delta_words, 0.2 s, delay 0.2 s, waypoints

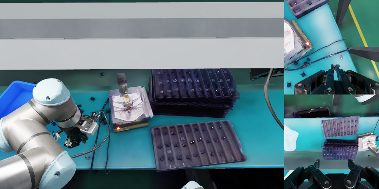R 318 334 300, 1 89 46, -100 1 1, 88. L -226 661 271, 0 100 0, -39 0 -92, 12. Camera 758, 0 81 59, 100 0 0

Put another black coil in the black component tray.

L right 174 up 15 away 3 ccw 13 close 12
